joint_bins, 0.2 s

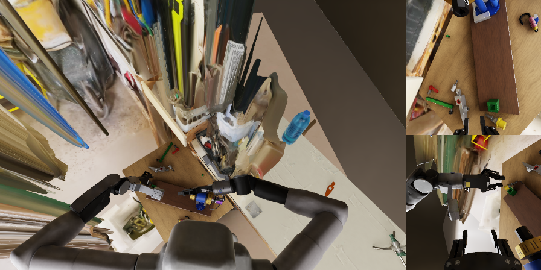R joints 77 48 -101 -114 133 25 4, 293 98 190, -9 92 -38, 39 -32 -86, 44. L joints -63 86 90 -116 2 7 -39, 379 280 61, 38 -28 -88, -85 26 -45, 22. Camera 37 12 1202, 47 2 -88, 5 -100 1

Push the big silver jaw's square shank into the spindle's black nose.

128 128 129 128 128 128 127 160 125 119 126 136 127 133 115 78
